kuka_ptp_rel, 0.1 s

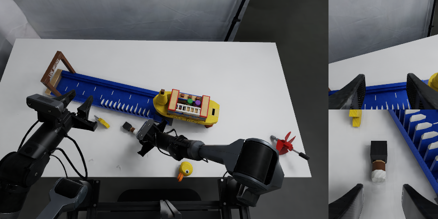R joints 79 106 -44 24 -13 -19, 217 69 61, 42 60 -69, 82 -57 0, 42. L joints -23 40 -50 3 35 2, 237 220 349, 90 -29 -33, -33 -94 -8, 46. Camera -6 2 851, 38 -2 -92, -1 -100 2

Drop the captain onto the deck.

R: PTP_REL {A1 0.08, A2 0.25, A3 0.31, A4 -0.31, A5 -0.25, A6 0.34}
R: GRIP(42.9)
L: GRIP(45.7)
